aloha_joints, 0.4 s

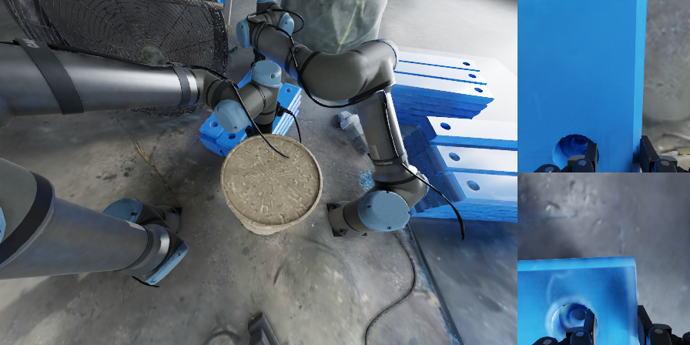R joints -58 -146 -37 -81 95 -29, 802 -24 101, 7 14 -99, 88 -48 -1, 36. L joints -130 -98 -111 -62 91 -10, 295 -31 102, 0 0 -100, -50 -87 0, 38. Camera -68 -3 630, 42 -3 -91, -3 -100 1
[-2.271, -1.712, -1.943, -1.081, 1.580, -0.183, 0.43, -1.013, -2.555, -0.640, -1.414, 1.652, -0.511, 0.41]

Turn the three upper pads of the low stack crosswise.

[-2.273, -1.712, -1.942, -1.081, 1.580, -0.185, 0.00, -1.040, -2.615, -0.522, -1.470, 1.654, -0.535, 0.00]
